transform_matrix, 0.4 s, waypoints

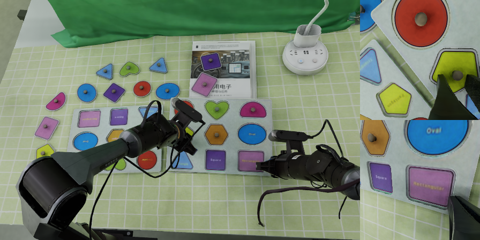R 228 -138 24, 25 40 -88, 9 -92 -39, 1. L 303 111 39, 29 -6 -95, -59 -79 -13, 31. Camera 1 -5 837, 41 13 -90, 6 -99 -12
right matrix: 0.964 0.092 0.250 0.228 -0.016 -0.918 0.396 -0.138 0.266 -0.386 -0.883 0.024; gripper: 0.001
left matrix: 0.749 -0.595 0.293 0.303 -0.605 -0.793 -0.064 0.111 0.270 -0.129 -0.954 0.039; gripper: 0.031

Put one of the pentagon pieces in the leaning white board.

right matrix: 0.966 0.096 0.242 0.226 -0.006 -0.921 0.389 -0.140 0.260 -0.377 -0.889 0.022; gripper: 0.002
left matrix: 0.870 -0.418 0.262 0.298 -0.412 -0.908 -0.079 0.122 0.271 -0.039 -0.962 0.073; gripper: 0.032
